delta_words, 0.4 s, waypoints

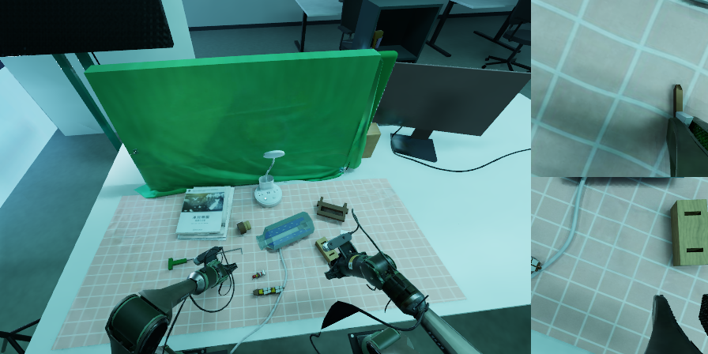R 219 755 281, -18 91 38, 90 0 43, 28. L -193 898 291, -15 95 27, 87 0 49, 4. Camera 916, -1 75 66, 100 2 0

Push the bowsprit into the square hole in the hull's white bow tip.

R right 0 open 1 L right 11 up 30 near 5 tipnear 3 cw 12 tipleft 3 close 4
